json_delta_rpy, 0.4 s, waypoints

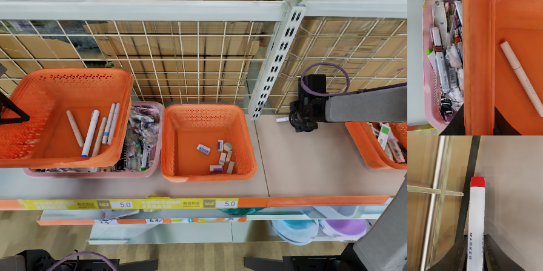R 467 -359 18, 53 -33 -78, -85 -19 -49, 13. L 307 402 221, 36 -21 -91, 3 -97 23, 13. Camera 53 4 553, 53 -2 -85, -1 -100 1

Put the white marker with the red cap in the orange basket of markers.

{"right": {"position": {"x": -38.2, "y": 22.2, "z": 66.9}, "rotation": {"roll": -0.2, "pitch": 1.0, "yaw": 7.0}, "grip": 0.00}, "left": {"position": {"x": 0.1, "y": -12.5, "z": 0.2}, "rotation": {"roll": -0.1, "pitch": 0.2, "yaw": -0.1}, "grip": 0.00}}
